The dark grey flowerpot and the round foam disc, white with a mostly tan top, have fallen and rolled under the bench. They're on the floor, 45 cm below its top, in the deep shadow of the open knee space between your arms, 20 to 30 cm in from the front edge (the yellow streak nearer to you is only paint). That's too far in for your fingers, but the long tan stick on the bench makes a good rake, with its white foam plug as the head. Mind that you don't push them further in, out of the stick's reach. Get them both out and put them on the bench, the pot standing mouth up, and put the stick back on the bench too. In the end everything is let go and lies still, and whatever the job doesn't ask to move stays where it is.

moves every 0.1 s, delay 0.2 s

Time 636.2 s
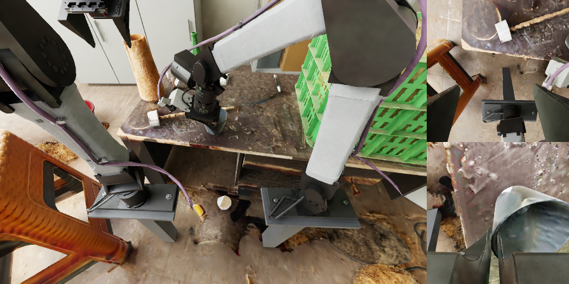C549 R497603354482595527516476596006 L437539364501589546600501497087

hold
R501500499500500500540
R501500499500500500540
R501499499500500500540
R499497501500500500540
R499497501500500500537
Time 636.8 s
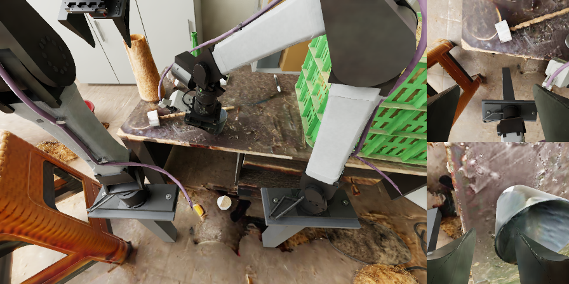C549 R497604353482595527516476596047 L437539364501589546600501497087

R499497501500500501519
R499497501
R499497500
R499497501
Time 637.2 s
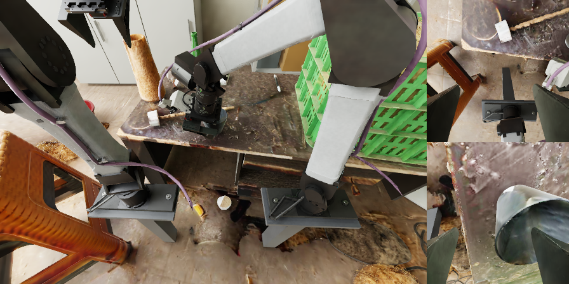C549 R497604353482595527516476596085 L437539364501589546600501497087

R499497501
R499497501
R499497501
R502485497
R504473494
R504461482500502503500
R501453474499504506500
R502470454492509506500
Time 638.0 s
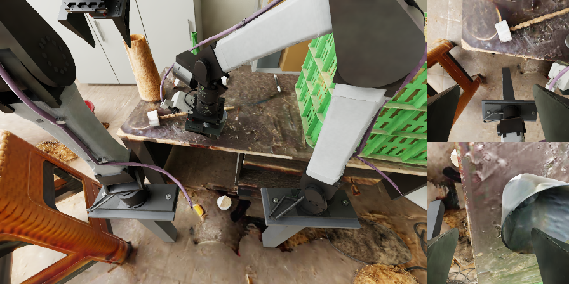C549 R501601350485596523515479597086 L437539364501589546600501497087

R500490440486514506500
R503515432481518503500
R511534427477520498500
R517548431475521493500
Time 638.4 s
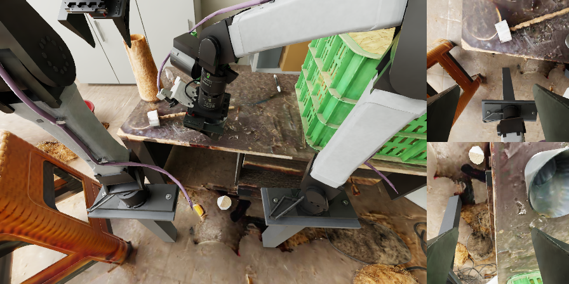C549 R502591337482597518521486597086 L437539364501589546600501497087

R519552435476521491500
R519558444478519489500
R522565448479517485500
R528569455481513482500
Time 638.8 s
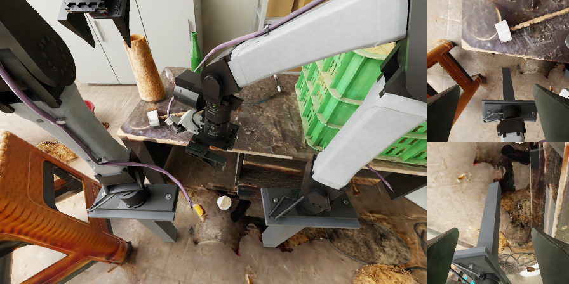C549 R507604317489599498538506592086 L437539364501589546600501497087

R532570460484509482500
R535570468487502483500
R538569472489496484500
R537570480492486488500
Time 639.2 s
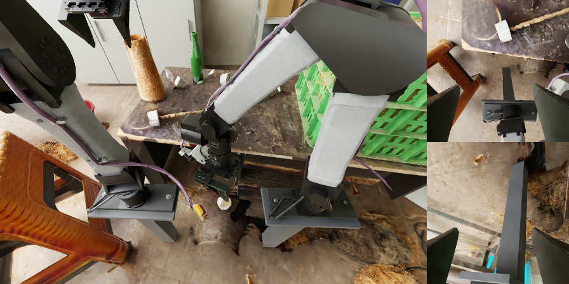C549 R513626305502598481549515586086 L437539364501589546600501497087

R535570487494477492500
R529566496496468496500
R526562503497463499500
R516556513500460503500
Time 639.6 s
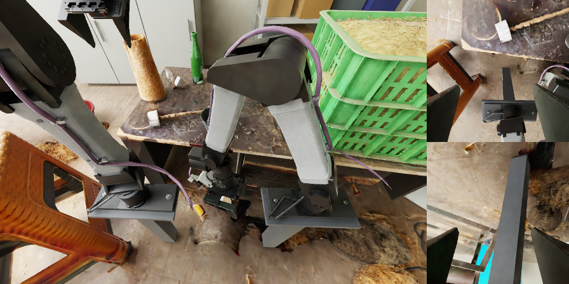C549 R521650301513596476539517590086 L437539364501589546600501497087

R505553520501458506500
R498550525503457506500
R496549527504456506500
R494549531506456505500
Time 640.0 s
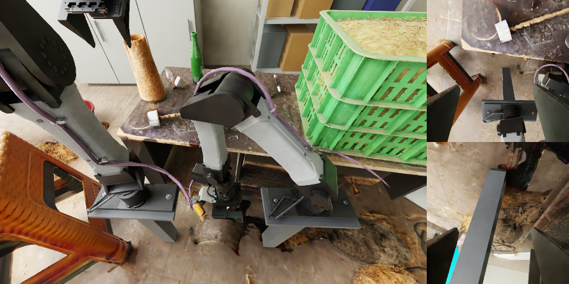C549 R522668305515597480503519598086 L437539364501589546600501497087

R492549534507456503500
R489551539510457501500
R487553542512457499500
R488555543513460496500
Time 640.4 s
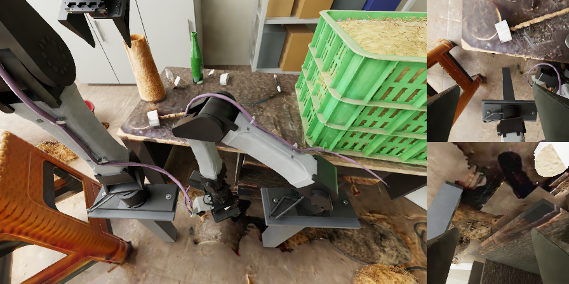C549 R516685315511599492462512592086 L437539364501589546600501497087

R490557543514463494500
R499554533511473494500
R509551524508482494500
R517541513505490494500
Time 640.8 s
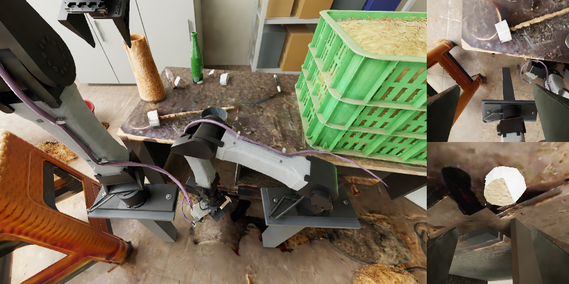C549 R506703327508599507430501572086 L437539364501589546600501497087

R518534507503495495500
R516521503502497496500
R514512502502499496500
R514507500502499496500
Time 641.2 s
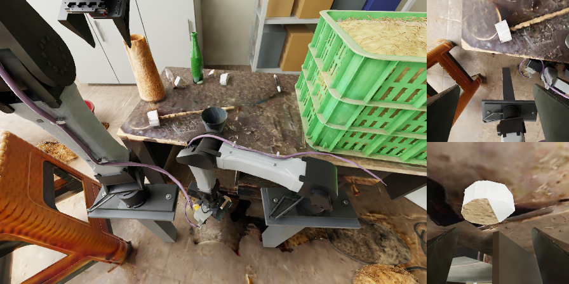C549 R506715332510599513423499563086 L437539364501589546600501497087

R515506499501500497500
R517506497501500496500
R519507496500500496500
R517506496500500496500
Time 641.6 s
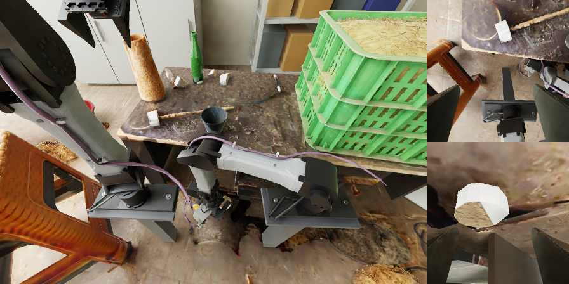C549 R505716333509599514422498563086 L437539364501589546600501497087

R512503498
R505501500
hold
hold
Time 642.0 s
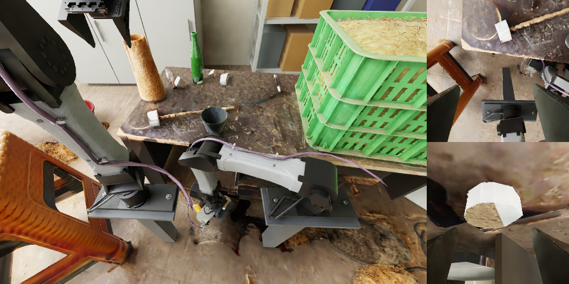C549 R509718332512598514422501563086 L437539364501589546600501497087

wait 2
R502505499
R505511498
R508515499
R505515501
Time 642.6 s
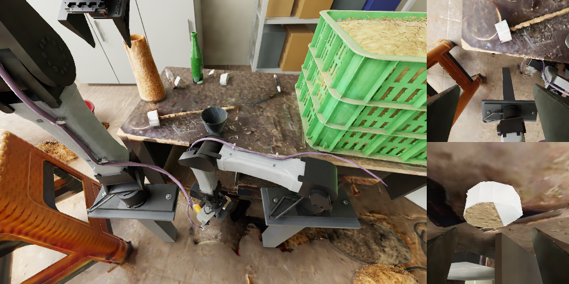C549 R510718332512598514422501563086 L437539364501589546600501497087

R499512504
R494507505
R496507503
R499509500
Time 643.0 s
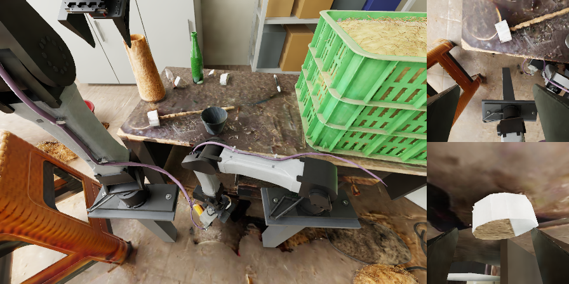C549 R512722333514598515422501563086 L437539364501589546600501497087

R501511499
R503512497
R504510496
R500506497
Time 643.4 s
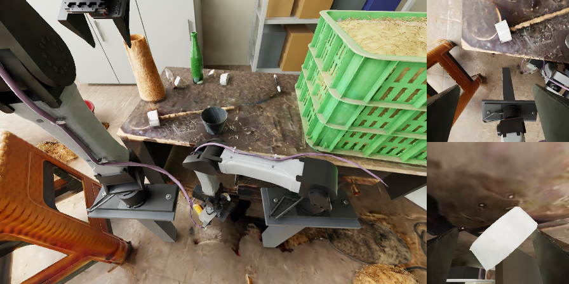C549 R512724335513598517422500563086 L437539364501589546600501497087

R495503499
R493502500
R494502500
R496501499
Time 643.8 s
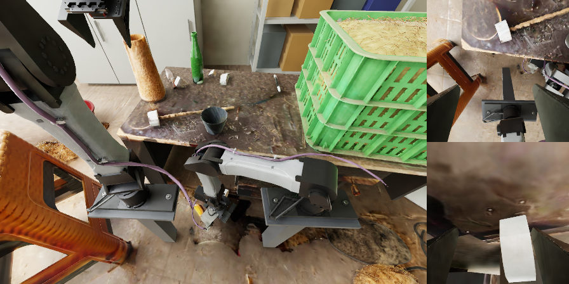C549 R513726334514598516422501563086 L437539364501589546600501497087

R499501498
hold
hold
hold
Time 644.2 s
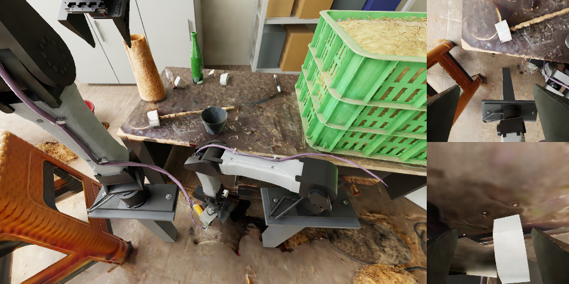C549 R512726334512598515422500563086 L437539364501589546600501497087

hold
R499495506503497498500
R499491512506494496500
R498486517509492493500
R497482521511491492500
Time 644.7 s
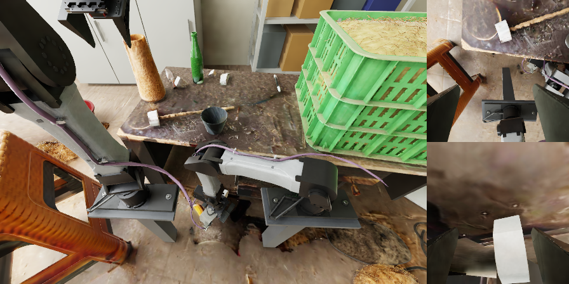C549 R512726334512598515421500562086 L437539364501589546600501497087

R495484519509493494500
R491487516507495497500
R489489512505497499500
R488489510505498500500
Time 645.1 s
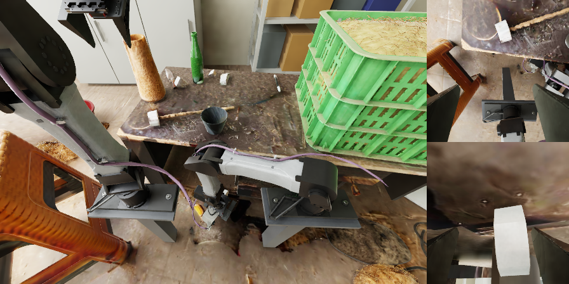C549 R514725337518596521418503557086 L437539364501589546600501497087

R489490509504499500500
R489490509504499501500
R488491508503499501500
R488492507502499502500
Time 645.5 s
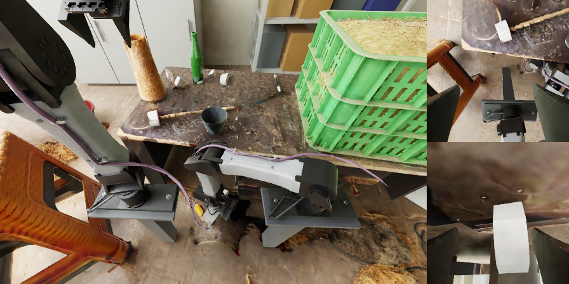C549 R514724338519595523417503556086 L437539364501589546600501497087

R490494504
R496497501
hold
R503501498
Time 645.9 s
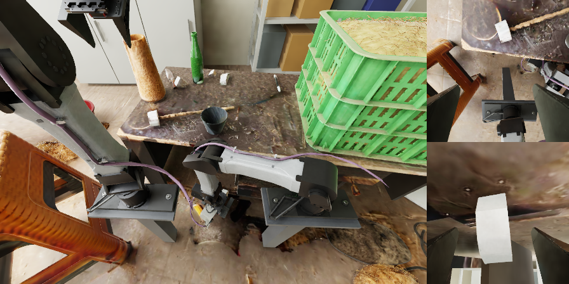C549 R511722340517595526417500555086 L437539364501589546600501497087

R502501498
R502501498
R501501499
R502501499
R502501499
R502501499
R502501498
R502501499
R502501499
R502501499
R502501499
R502501499
R501501499
R501501499500500500460
R501501499500500500460
R501501499500500500460
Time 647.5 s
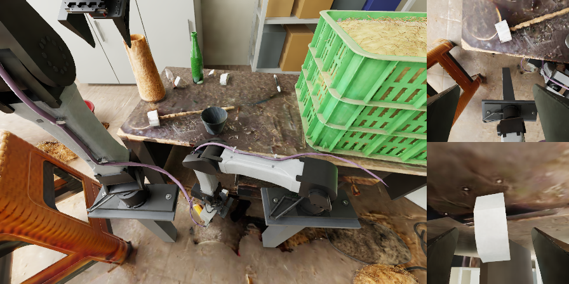C549 R511722340517595526416500555078 L437539364501589546600501497087

R502501499500500499469
R502501499500500499476
R501501499500500500489
R500501499500500500490
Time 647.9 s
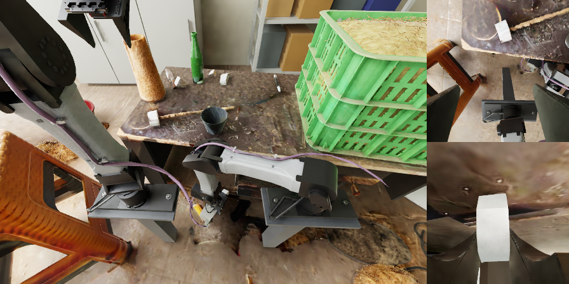C549 R511722340517595526416500555027 L437539364501589546600501497087

R501501499500500500490
R501501499500500500490
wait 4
R501488497
R501476495
R500456489498504502490
R486441490498509507490
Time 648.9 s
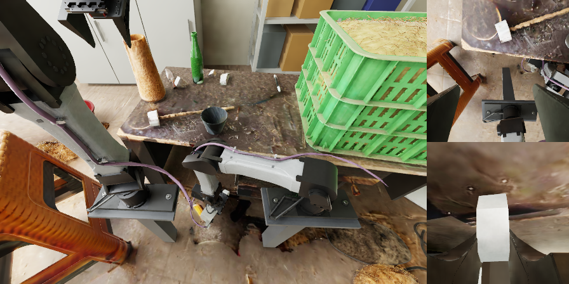C549 R513721339519595525416503554026 L437539364501589546600501497087

R481437485495520512490
R484442477492529514490
R498447468491536512490
R509450462490540508490
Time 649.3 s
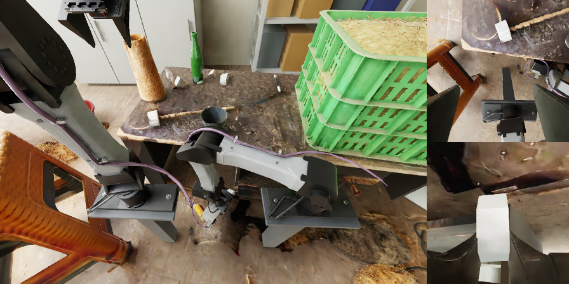C549 R516704333520596519421504561025 L437539364501589546600501497087

R514449461491543503490
R510448464494544501490
R504445468497545500490
R502443470500545499490
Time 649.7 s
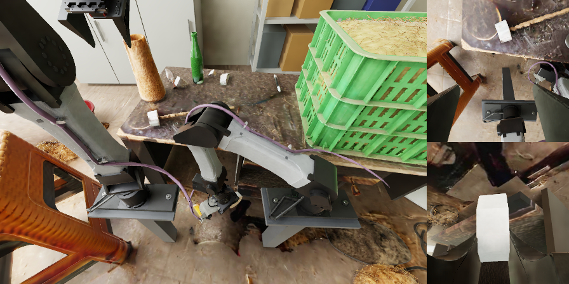C549 R522687322522598502448510585025 L437539364501589546600501497087

R500440473502545498490
R498438475503545497490
R491433480506544498490
R485430485508543499490
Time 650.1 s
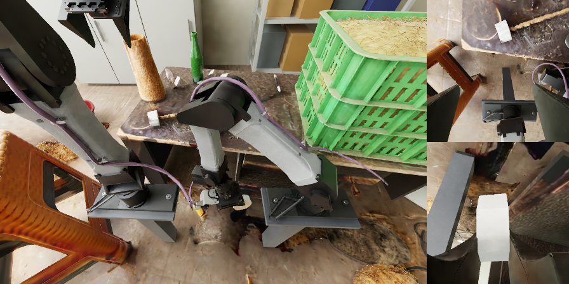C549 R527668312527596491488513598025 L437539364501589546600501497087

R476428494510537503490
R471429501511532506490
R468430509512524509490
R465430516513518512490
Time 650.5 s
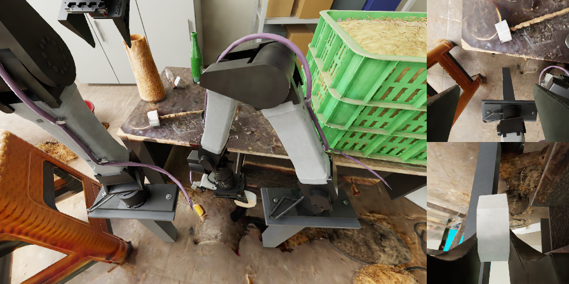C549 R526644307528595486526506596025 L437539364501589546600501497087

R466429524515515513490
R471428529516513512490
R484429537517516507490
R495430543518520503490
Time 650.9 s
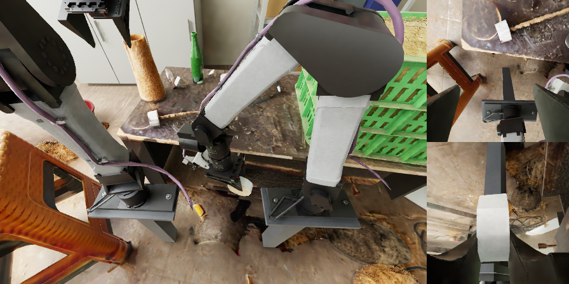C549 R519621309520598492541500591025 L437539364501589546600501497087

R509437551519526497490
R518444556520529493490
R528456559520532488490
R534465559519532485490
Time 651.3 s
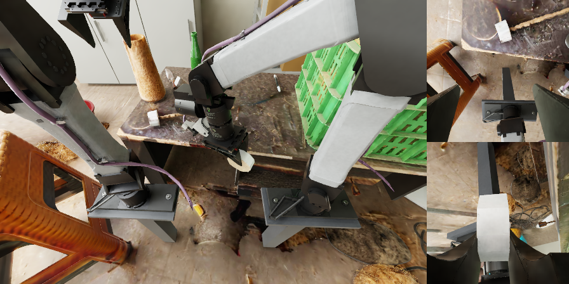C549 R520600320522598500558487580025 L437539364501589546600501497087

R540477560517532481490
R544485561516531478490
R548493562515529476490
R552498563514527474490
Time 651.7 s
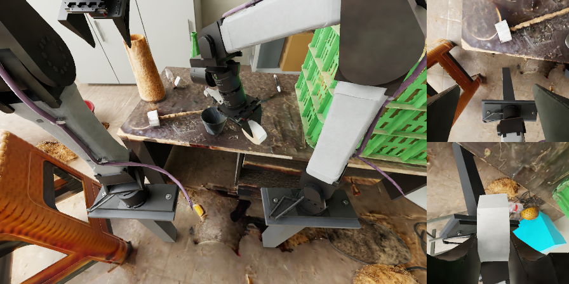C549 R531590336539592502577466554025 L437539364501589546600501497087

R556507562511523473490
R558513560509519473490
R551521550507513476490
R544526542506508479490
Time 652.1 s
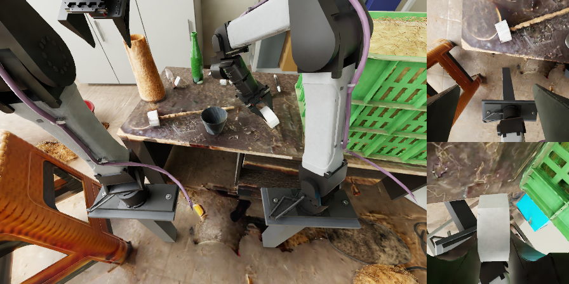C549 R547592354561579493577443528025 L437539364501589546600501497087

R527526528506503486490
R515526520507501492490
R508518513506500495490
R507514507504500496490
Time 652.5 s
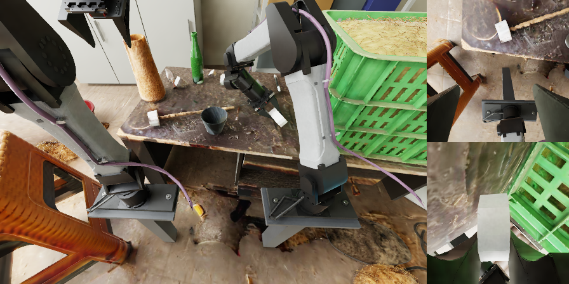C549 R558603364573567487568430521025 L437539364501589546600501497087

R507509504502500496490
R507504502501500496490
R507502502501500496490
R507501502501501496490
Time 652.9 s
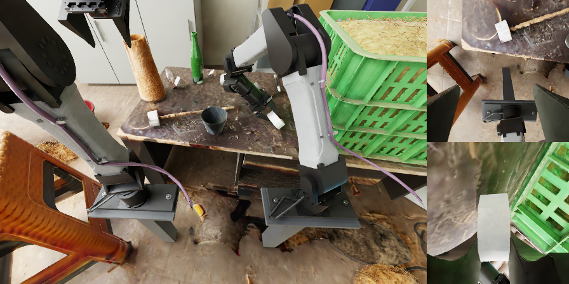C549 R558607366574567489567429519025 L437539364501589546600501497087

R507501502501501496490
R507501502501501497490
R506500502502500497490
R505499502
R503500501
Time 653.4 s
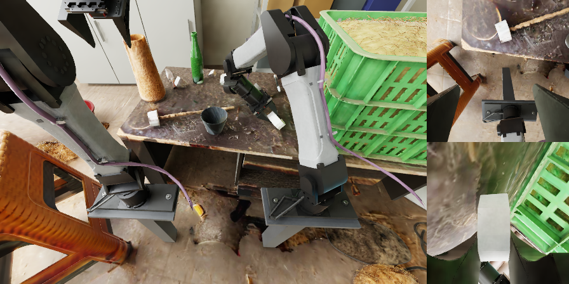C549 R559608366575565490566427519026 L437539364501589546600501497087

hold
hold
hold
hold
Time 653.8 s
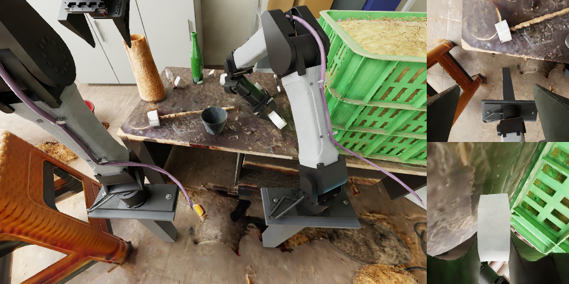C549 R560607367576564490565426518026 L437539364501589546600501497087

hold
R500500500500500501521
R500500500500500501521
R500499500499500501515
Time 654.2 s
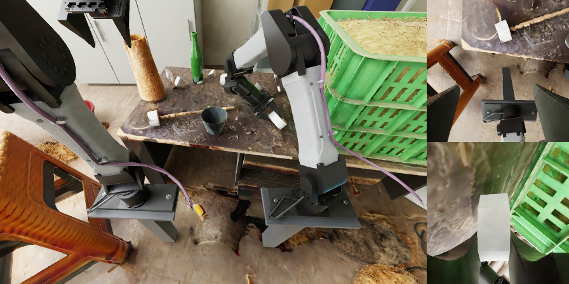C549 R560608367576564491565426518028 L437539364501589546600501497087

hold
hold
hold
R495497501
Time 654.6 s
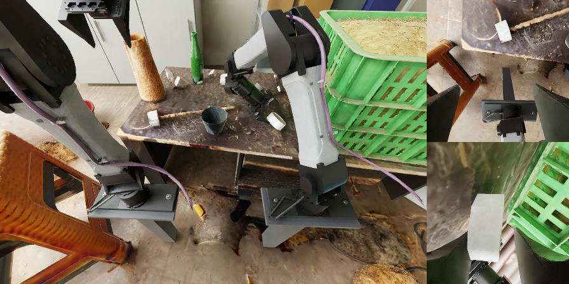C549 R560608367576564490565426518045 L437539364501589546600501497087

R490496502
R486494503
R483495505
R480496504
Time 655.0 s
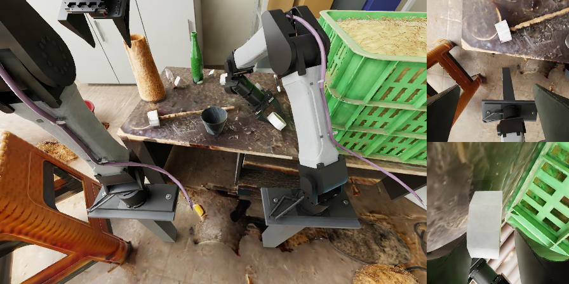C549 R560607366576564489565426519045 L437539364501589546600501497087

R478496503
R477495504
R477494504503500501500
R478492504505499502500
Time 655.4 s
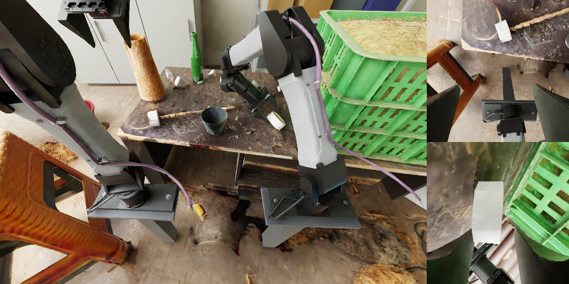C549 R556604367576564489565426520045 L437539364501589546600501497087

R479489503505499503500
R480481503506497505500
R481473504508495507500
R484465504509494508500
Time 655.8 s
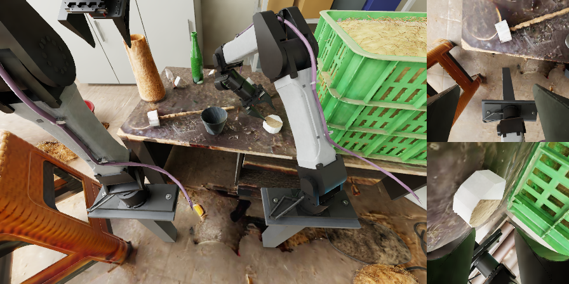C549 R551602368576565491565427520045 L437539364501589546600501497087

R487457504510493508500
R491466503508495506500
R493478501505496504500
R494487501503497502500
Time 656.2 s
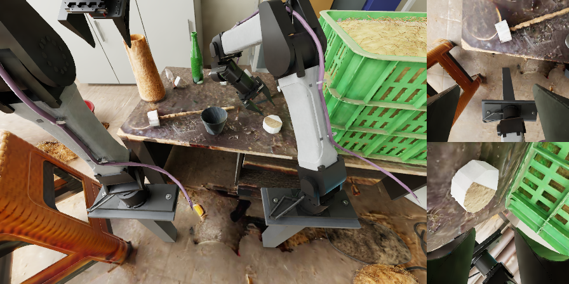C549 R548595369572569499568429518045 L437539364501589546600501497087

R495490500502498502500
R495490500502498502500
R495490500503498502500
R495490500503499502500
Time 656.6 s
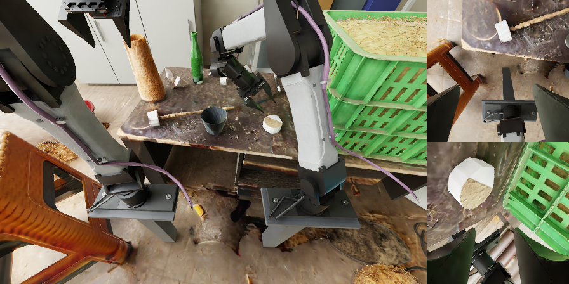C549 R548593369572570500569430518045 L437539364501589546600501497087

R496492501
R498496501
R499499502
hold
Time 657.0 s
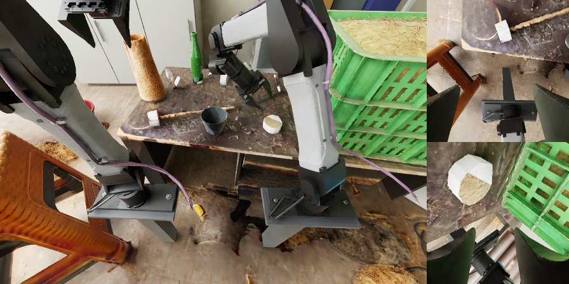C549 R547591368571571503569430518045 L437539364501589546600501497087

hold
hold
hold
hold
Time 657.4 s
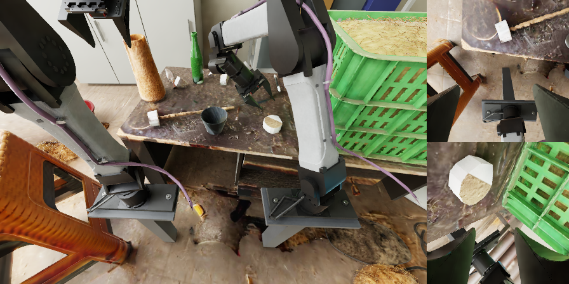C549 R546590369570571503570430518045 L437539364501589546600501497087

hold
hold
hold
hold
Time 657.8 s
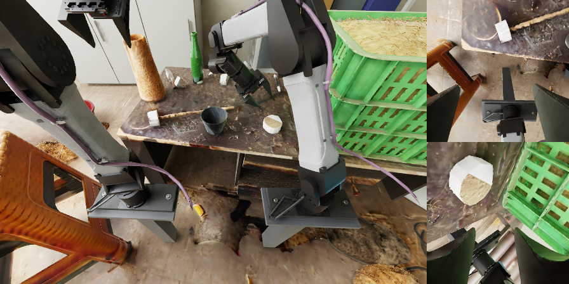C549 R546590369570571503570430518045 L437539364501589546600501497087

hold
hold
hold
hold
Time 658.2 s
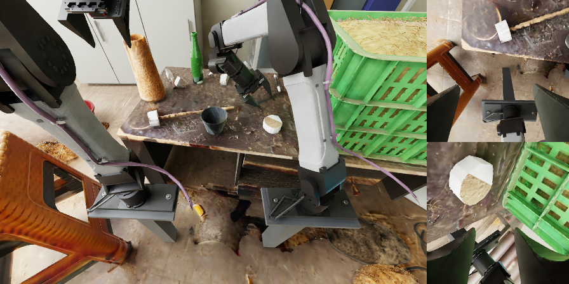C549 R546590369570571503570430518045 L437539364501589546600501497087

hold
hold
hold
hold
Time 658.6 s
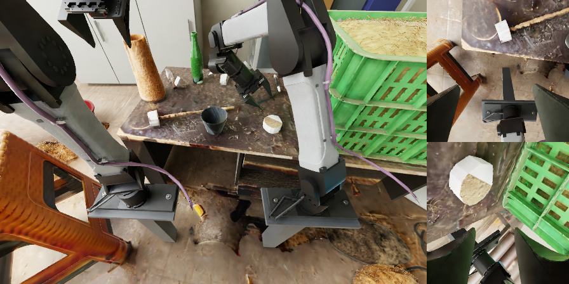C549 R546590369570571503570430517045 L437539364501589546600501497087

done
